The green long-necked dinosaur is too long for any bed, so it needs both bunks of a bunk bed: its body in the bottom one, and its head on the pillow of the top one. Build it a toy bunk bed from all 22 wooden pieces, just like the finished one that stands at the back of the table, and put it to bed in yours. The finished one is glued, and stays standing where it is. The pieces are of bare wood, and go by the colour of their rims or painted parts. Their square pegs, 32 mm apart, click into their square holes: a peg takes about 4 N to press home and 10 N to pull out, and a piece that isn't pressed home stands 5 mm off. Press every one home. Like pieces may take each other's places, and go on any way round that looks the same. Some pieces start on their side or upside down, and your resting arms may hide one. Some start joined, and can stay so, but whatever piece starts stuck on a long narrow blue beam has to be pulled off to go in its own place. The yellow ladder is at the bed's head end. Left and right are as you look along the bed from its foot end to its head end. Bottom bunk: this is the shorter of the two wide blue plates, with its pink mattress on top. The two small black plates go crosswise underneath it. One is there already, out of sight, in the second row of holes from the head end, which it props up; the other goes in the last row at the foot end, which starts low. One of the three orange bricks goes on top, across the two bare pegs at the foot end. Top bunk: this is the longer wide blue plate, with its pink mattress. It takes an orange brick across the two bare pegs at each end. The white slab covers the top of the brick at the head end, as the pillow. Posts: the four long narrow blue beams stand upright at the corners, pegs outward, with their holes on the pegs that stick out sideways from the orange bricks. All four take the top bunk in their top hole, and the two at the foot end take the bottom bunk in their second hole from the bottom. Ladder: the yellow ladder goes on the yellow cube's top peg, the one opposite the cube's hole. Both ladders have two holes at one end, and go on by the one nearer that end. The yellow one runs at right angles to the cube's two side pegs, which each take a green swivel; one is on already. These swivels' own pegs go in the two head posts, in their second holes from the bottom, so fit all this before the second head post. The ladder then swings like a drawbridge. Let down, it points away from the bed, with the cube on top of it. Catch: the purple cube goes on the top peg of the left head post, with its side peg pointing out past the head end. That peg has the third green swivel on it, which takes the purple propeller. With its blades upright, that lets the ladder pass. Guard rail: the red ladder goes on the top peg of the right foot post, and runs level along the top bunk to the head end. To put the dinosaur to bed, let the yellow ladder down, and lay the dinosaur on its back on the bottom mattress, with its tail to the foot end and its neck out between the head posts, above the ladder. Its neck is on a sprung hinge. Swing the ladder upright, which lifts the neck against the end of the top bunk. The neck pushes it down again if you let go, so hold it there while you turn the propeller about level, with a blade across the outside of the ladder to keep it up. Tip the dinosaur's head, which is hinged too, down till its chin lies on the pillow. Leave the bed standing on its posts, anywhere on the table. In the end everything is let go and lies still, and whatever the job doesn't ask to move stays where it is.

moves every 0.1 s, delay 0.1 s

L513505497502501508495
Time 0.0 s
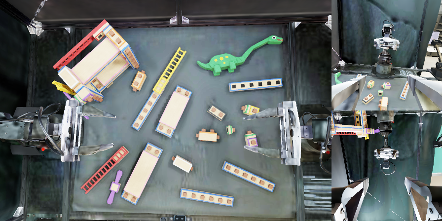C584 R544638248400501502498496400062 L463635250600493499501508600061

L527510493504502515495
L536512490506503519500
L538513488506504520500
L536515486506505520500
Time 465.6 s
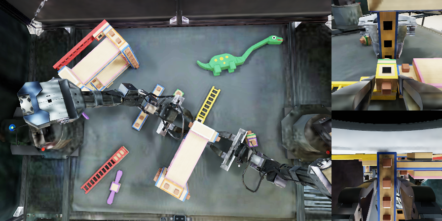C584 R528700246414517548451500413031 L516702254585528455548498588030

R500503500 L501498495
R500503500 L501498495
R499503500 L502497495
R499503500 L501497495
R500503499 L501497495
R500503499 L502497495
R500501500501499500490 L499498497
R499500500 L497498499
R499499500501499501490 L496498500
L494499501500500500490
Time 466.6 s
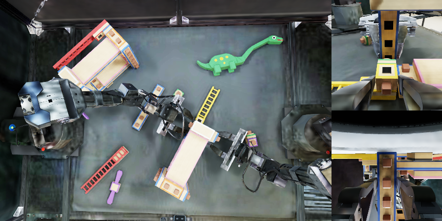C584 R528700246414517548451500413031 L516703254585528455547499588030

L492499503
L492499504
L493499503
L494498504
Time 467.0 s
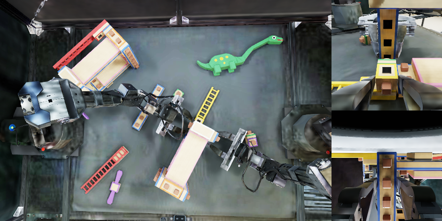C584 R528700246414517547452500412031 L516703254585528455547499588030

L494498504
L494498503
L495498503
L496498503
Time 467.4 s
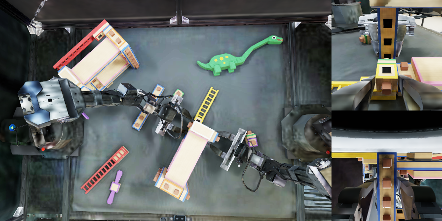C584 R528700246413516547452500412031 L515703254585528455547499588030

L498498502
L499498501
hold
hold
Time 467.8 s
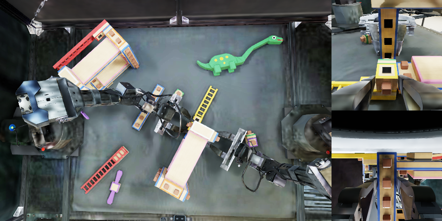C584 R528700246413516547452500412031 L514703255585528455547499588030

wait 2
L504488507
L508476513
L511468519
L513464522
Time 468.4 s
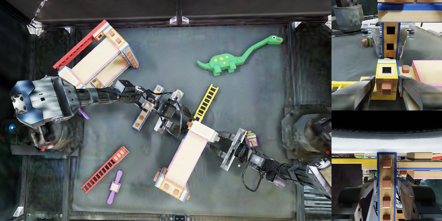C584 R528700246413516547452500412031 L515698257584528454548500588030

L513476514
L512488505
L511496498
L510498495
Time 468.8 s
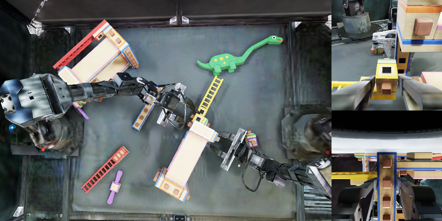C584 R528700246413516547452500412031 L518691262585528455547498588030

L511499494
L511501493
L507502491
L503503489
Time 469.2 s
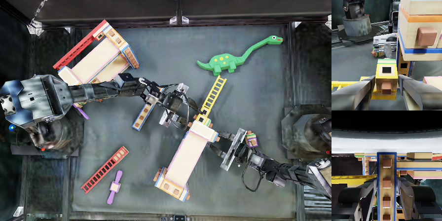C584 R528700246413516547452500412031 L520689261585528455547497588030

L500504488
L497505487
L496503486
L496500487
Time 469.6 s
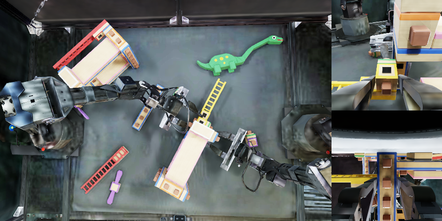C584 R528700246413516547452500412031 L520690258585528456547499588030

L496500486
L496501483
L497502483
L499504483
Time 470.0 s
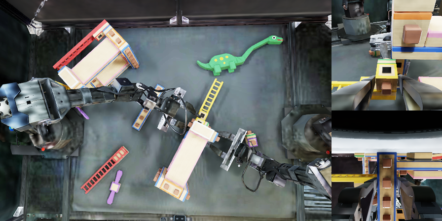C584 R528700246413516547452500412031 L518690258586528457545499589030

L501504485
L501505487
L501507487
L501508487
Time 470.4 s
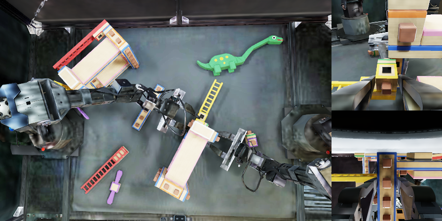C584 R528700246413516547452500412031 L518691257586528458545498589030

L501509486
L501511486
L501511486
L501513487
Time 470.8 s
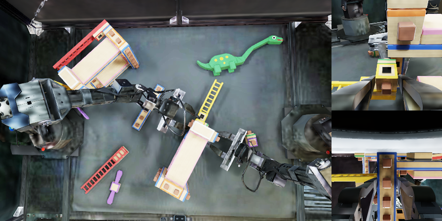C584 R528700246413516547452500412031 L518691257586527457545497589030

L501511487499502502490
L500508487499502502490
L500507487499502502490
L501505487499502502490
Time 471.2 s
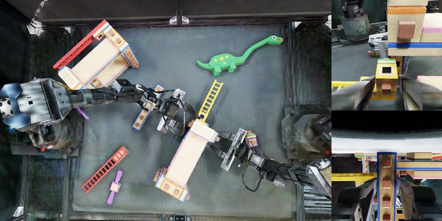C584 R528700246413516547452500412031 L518691257587526457545498589030

L500504486499502502490
L500503486499503502490
L500501487499502502490
L501499487
L504499492
